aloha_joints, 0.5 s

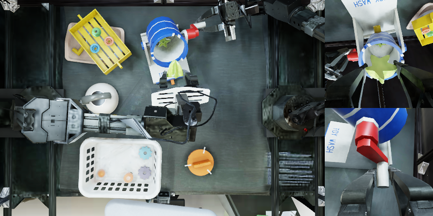R joints -64 15 26 78 57 -136, 296 -117 120, -11 86 -50, 95 25 21, 17. L joints -3 36 -40 41 102 89, 116 -27 223, 65 12 -75, -9 99 8, 43. Camera 8 16 870, 1 -1 -100, 0 -100 1
[-0.053, 0.629, -0.703, 0.710, 1.783, 1.551, 0.72, -1.115, 0.258, 0.454, 1.358, 0.994, -2.372, 0.28]

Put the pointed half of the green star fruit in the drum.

[0.039, 0.655, -0.619, 0.788, 1.711, 1.388, 0.00, -1.115, 0.258, 0.454, 1.358, 0.994, -2.372, 0.00]
